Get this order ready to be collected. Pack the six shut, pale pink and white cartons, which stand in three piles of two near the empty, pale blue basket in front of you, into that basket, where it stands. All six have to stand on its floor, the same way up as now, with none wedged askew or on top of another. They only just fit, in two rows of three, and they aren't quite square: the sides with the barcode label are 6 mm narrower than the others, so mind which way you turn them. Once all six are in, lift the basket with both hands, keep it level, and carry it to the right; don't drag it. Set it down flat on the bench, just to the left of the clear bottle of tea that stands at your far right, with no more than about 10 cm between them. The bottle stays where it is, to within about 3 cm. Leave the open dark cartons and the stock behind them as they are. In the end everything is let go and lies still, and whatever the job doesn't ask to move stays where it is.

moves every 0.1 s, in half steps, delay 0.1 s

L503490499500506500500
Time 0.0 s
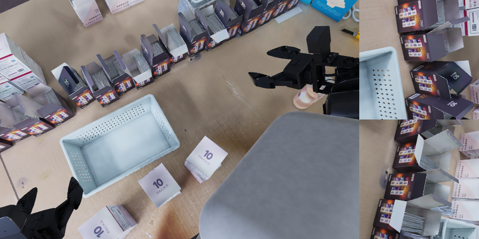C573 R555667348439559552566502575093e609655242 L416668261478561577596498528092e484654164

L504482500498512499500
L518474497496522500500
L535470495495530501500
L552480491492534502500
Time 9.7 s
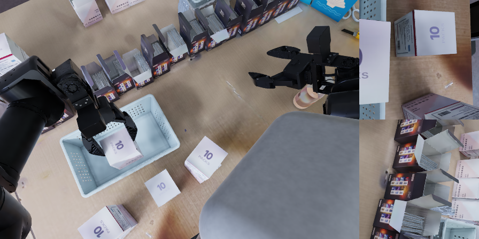C573 R555667348439559552566502575093e609655242 L456679280526584453413500452083e431601240

L497566498
L502558497
L503546499
L500532500e526512520
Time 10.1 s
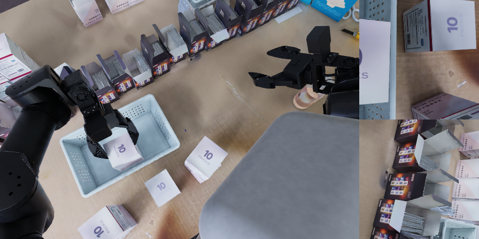C573 R555667348439559552566502575093e609655242 L456690280525584452413499452083e436607244

L500526500e523506520
L492522498
L497522498
L500520496
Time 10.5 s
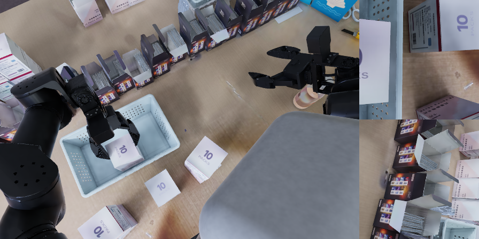C573 R555667348439559552566502575093e609655242 L456694280526584452413499451083e441609247

L501516498
L501514498
L503514499
L501514498
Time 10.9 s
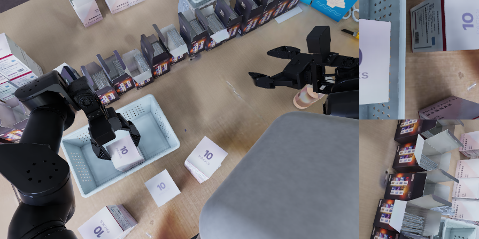C573 R555667348439559552566502575093e609655242 L455697280525584452413499452083e443612248

L501512498
L501506498
hold
hold
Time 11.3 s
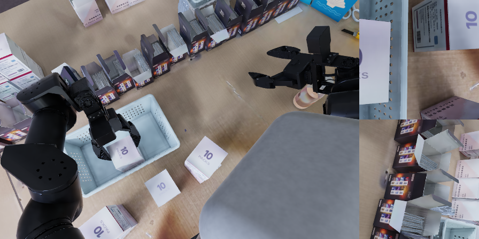C573 R555667348439559552566502575093e609655242 L455698280525584452413499452083e445614249

hold
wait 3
L501502498500500500514
L501502498500500500510
L499502497500500500508
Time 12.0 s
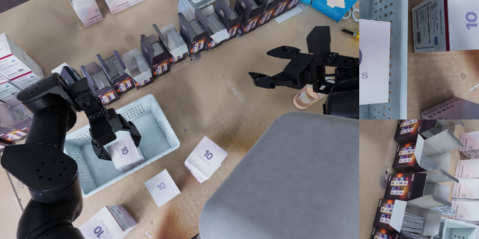C573 R555667348439559552566502575093e609655242 L456698280526584452413500452088e445614249

L497500498
L496500500
L496500500
hold
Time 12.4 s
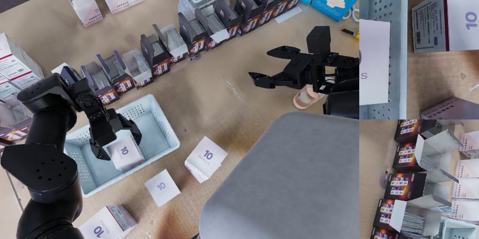C573 R555667348439559552566502575093e609655243 L456698280526584453413499451092e445614249

hold
R500492500498492499500 L497498498
R499484497498482496500 L498496499
R502470501497472494500 L496492500
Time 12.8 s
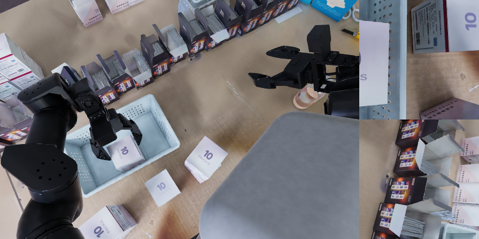C573 R554665347435561545559503581093e614653249 L456698280526584452413500452092e444613248

R499466497497466494500 L494490499
R500464500499464490500 L494486499
R499470495499462490500e560460575 L496484500
R497472494499462490500 L496478500
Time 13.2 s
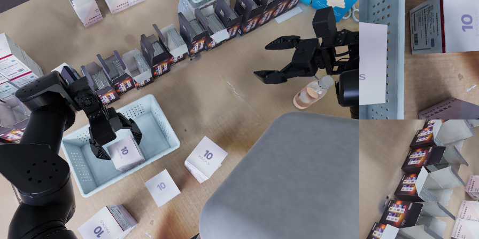C573 R553658345429566524534502594093e625647263 L456695280526584452413500451092e441610247

R497476489497464489500 L495476497
R492480486499462490500 L493472496
R490484482501462491500 L494470494e475456495
R490488478499462490500 L494468490502498501500e466446487
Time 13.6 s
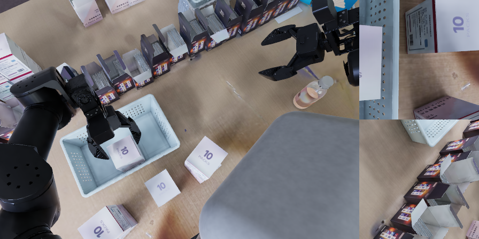C573 R552655342429570507511502599093e632640273 L457691280527584453413501451092e436604245

R486488476499462490500 L488468481501498505500
R485492475501462491500e531448546 L487472474504498505500
R484496472501462491500e532442544 L491474472505498503500
R489504468502462489500 L491476469505498503500
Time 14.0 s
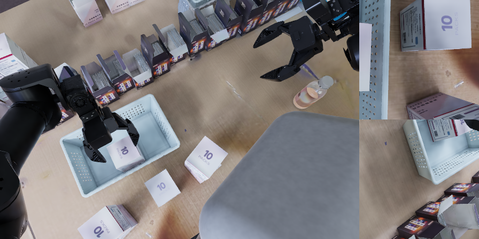C573 R548653335436575485479501598093e637630283 L455685275525586456414499449092e428594239

R484506465502462489500 L493480468505498503500
R480504463503462490500 L495480469507496504500
R480502463505460491500e512440547 L493478468507496504500
R480502463505460491500e512432551 L493478468505498503500
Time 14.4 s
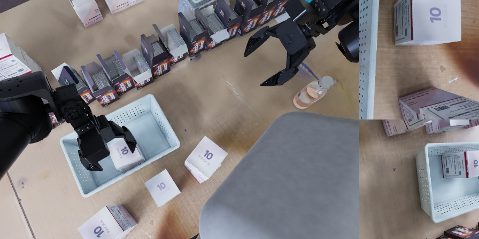C573 R544653328445579472455501590093e638622291 L455682270524588460415499448092e422588231

R484504468504462489500 L495480469505498503500
R482504464505462491500 L495480469505496503500
R482504464507462492500 L495478469505496503500
R481504466507462492500e480462546 L492480470507496504500
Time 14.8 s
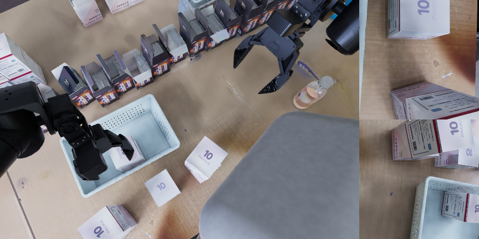C573 R541654320459583462433501574093e637613300 L454678264523590463416499446092e418583221

R480502467507462492500e474472545 L494480471507498504500
R482502468509462493500 L495480469505498503500
R479502464508460495500 L495480469505496503500e485496442
R477500463506460497500 L493482468507496504500e485500438
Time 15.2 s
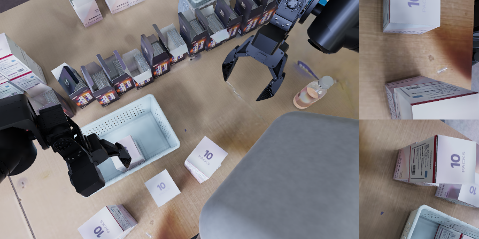C573 R538655313475587457415502552093e631611308 L453674258521592467417499444092e415580211

R475500464508460498500e457500533 L497480470508496502500
R476500465510460499500e459492534 L496478472507496504500
R480500467511462497500 L495480474507496504500
R476502465510462499500 L497480470505498503500
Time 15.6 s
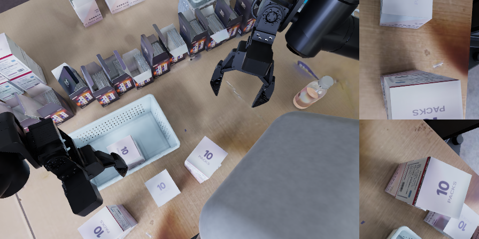C573 R533655305491590458403501523093e621613314 L452670251519594472419500442092e413580198

R476502462508460498500 L495480469505498503500
R477502463510460499500e456476535 L494482471507496504500
R481500466510460499500 L494482471507496504500
R481500466509460501500 L497480470505496503500
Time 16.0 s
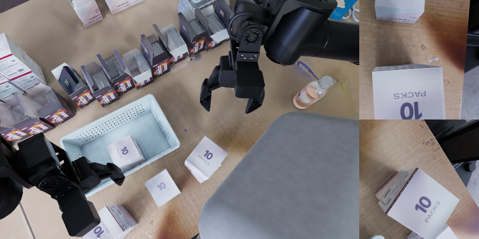C573 R529656297502593463400500495093e611612319 L451666245517596476420500440092e413580188

R479502464509460501500 L497480470505496503500
R480502467511462502500 L497482470507496504500
R478502466511460502500 L496482472507496504500
R479502464510460503500 L496480472507496504500
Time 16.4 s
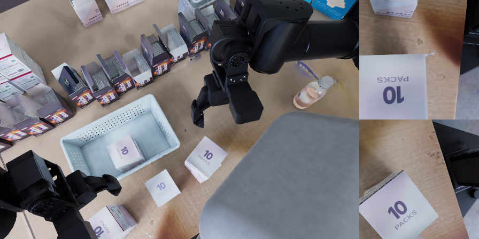C573 R524656290510595471406500467093e600609324 L451663239515597480421500438092e415582177

R480502467510460503500 L496480472507496504500
R480502467510460503500e446476517 L496482475507496504500
R480502467509462505500 L495484476505496503500
R488502481505478503500 L496490486
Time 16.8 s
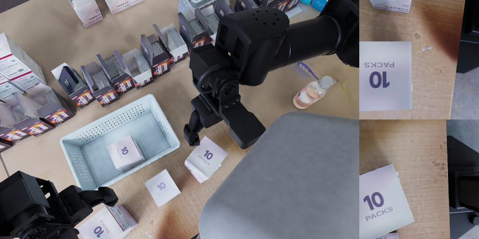C573 R521657283514597479418500443093e591606327 L450660234513598484423500436092e417585168

R489502484505482503500 L499492490503498502500
R487502483505478503500e466464510 L500490488
R487502478505476503500e464454514 L499490490
R494500494506486501500 L499494495502500501500
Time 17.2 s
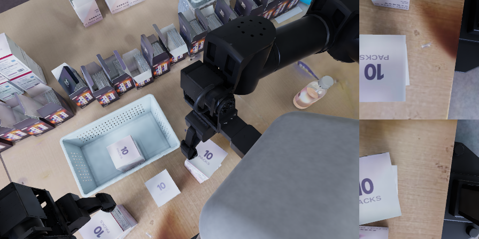C573 R518657280514598484426500432093e585602328 L450658232512598485423500436092e419587164

R493500491503488502500 L499496495
R493500489501488503500e483468506 L499496495503498502500
R493500489502488501500e482456508 L500496496
R495500497504490500500 L499496497
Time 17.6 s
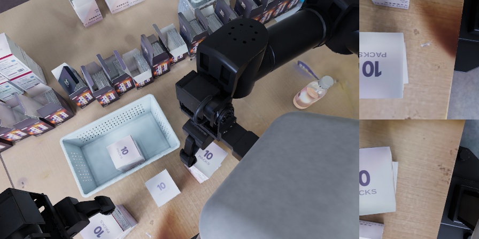C573 R517657278514598486431500427093e581597329 L450658231512598486424500436092e419587162

R494500494503490502500 L498496496
R493500491501490503500e485466503 L498496496
R495500492502490501500e484454504 L499496497
R498500503503496499500
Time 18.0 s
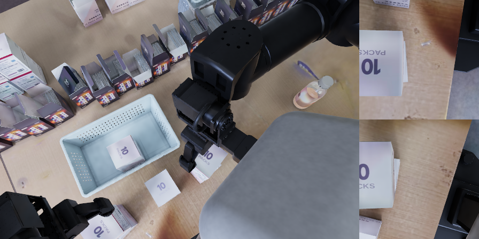C573 R516657276514598488437499422093e579592329 L449657230512598486424500435092e420588161

hold
hold
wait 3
R503510499 L501510498
R504518498 L502520497
